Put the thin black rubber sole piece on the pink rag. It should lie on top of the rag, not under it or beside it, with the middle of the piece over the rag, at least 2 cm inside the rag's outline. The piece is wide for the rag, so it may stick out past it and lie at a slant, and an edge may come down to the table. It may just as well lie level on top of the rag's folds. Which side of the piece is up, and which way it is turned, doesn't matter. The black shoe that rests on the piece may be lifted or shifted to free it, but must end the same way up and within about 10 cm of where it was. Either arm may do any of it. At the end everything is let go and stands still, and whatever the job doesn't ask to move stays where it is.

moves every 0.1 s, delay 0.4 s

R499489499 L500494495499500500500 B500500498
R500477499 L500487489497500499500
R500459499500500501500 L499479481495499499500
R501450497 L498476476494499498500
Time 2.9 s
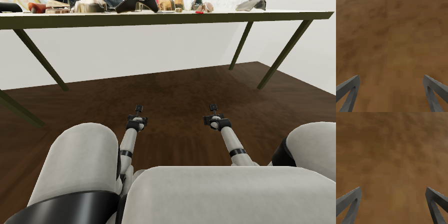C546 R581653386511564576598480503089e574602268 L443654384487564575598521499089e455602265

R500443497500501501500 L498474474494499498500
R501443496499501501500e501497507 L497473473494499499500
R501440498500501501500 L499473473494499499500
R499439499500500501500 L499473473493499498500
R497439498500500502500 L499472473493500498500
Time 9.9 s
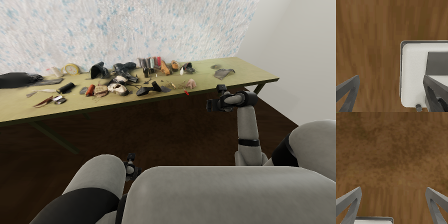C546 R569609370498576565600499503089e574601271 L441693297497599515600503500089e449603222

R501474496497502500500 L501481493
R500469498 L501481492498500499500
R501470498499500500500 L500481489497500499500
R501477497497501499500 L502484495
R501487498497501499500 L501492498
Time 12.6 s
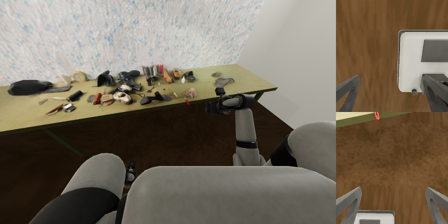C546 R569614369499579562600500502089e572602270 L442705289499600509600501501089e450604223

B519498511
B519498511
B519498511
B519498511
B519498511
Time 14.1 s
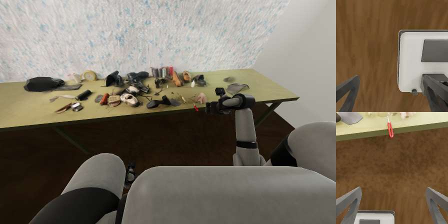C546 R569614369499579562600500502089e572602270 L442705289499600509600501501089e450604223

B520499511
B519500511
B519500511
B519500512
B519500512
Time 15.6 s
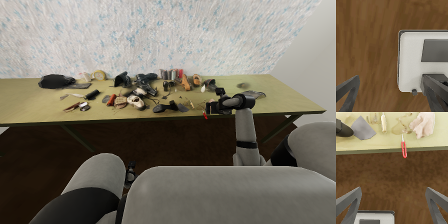C546 R569614369499579562600500502089e572602270 L442705289499600509600501501089e450604223

B519499511
B519500512
B519500511
B519500512
B519499511
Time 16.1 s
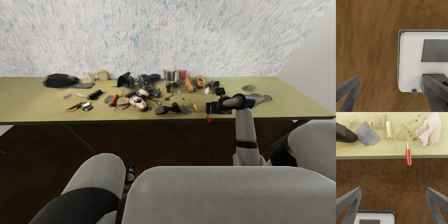C546 R569614369499579562600500502089e572602270 L442705289499600509600501501089e450604223

B519499512
B520499512
B520499512
B520499511
B519499511
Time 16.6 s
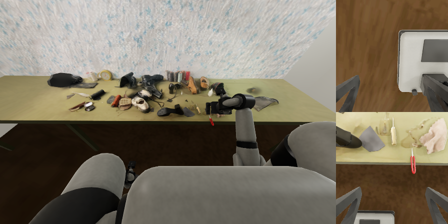C546 R569614369499579562600500502089e572602270 L442705289499600509600501501089e450604223

B519500511
B519500511
B519500512
B520499512
B520499512
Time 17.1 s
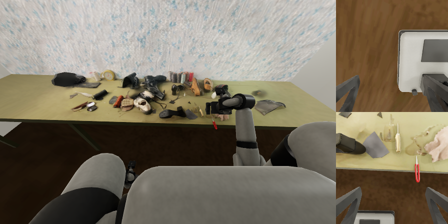C546 R569614369499579562600500502089e572602270 L442705289499600509600501501089e450604223

B520499511
B519499511
B519499511
B519499511
B519500512
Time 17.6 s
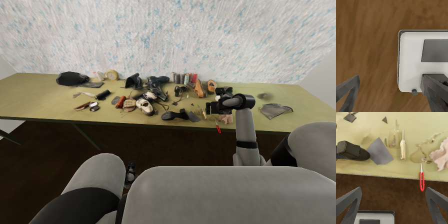C546 R569614369499579562600500502089e572602270 L442705289499600509600501501089e450604223

B520500512
B520500512
B520499511
B519499511
B519499511
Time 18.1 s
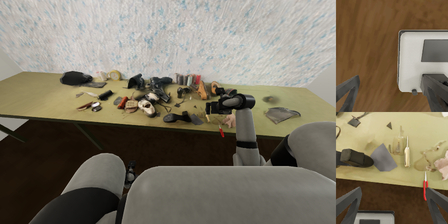C546 R569614369499579562600500502089e572602270 L442705289499600509600501501089e450604223

B519499511
B519499512
B519499511
B519499512
B519499511
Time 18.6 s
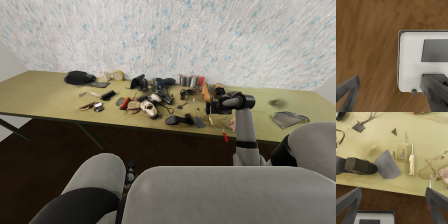C546 R569614369499579562600500502089e572602270 L442705289499600509600501501089e450604223

B520499512
B520499512
B520499512
B520500511
B519500511
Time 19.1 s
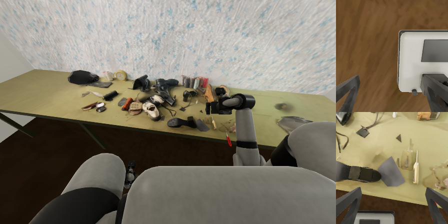C546 R569614369499579562600500502089e572602270 L442705289499600509600501501089e450604223

B514500508
B509500504
hold
hold
hold
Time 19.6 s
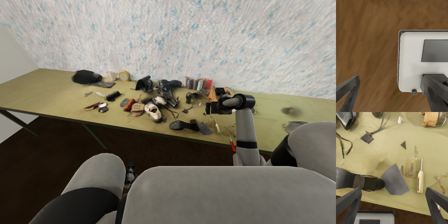C546 R569614369499579562600500502089e572602269 L442705289499600509600501501089e450604223

hold
R502507499497497499500
R503516498494494499500
R506527496491491498500
R506532496489489498500
R505521498492493498500
R506519498493493498500
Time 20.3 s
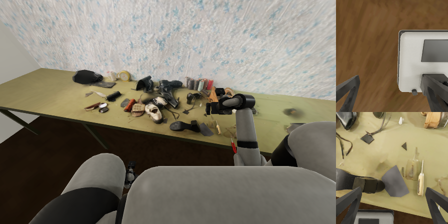C546 R570616368499580560600499503089e574601270 L442705289499600509600501501089e450604223

R503525498491489499500e524481506
R507523496492492498500e519484505
R511521497492493497500
R506526498490489497500
R509520498492493498500
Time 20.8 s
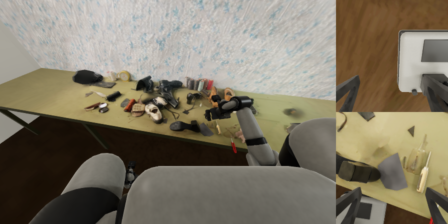C546 R571630367493589546598498520089e586595271 L442705289499600509600501501089e450604223

R511519499493494497500
R509526500491491497500
R508519499493493498500e507473517
R507517500492496496500e497477522
R503519503489496495500
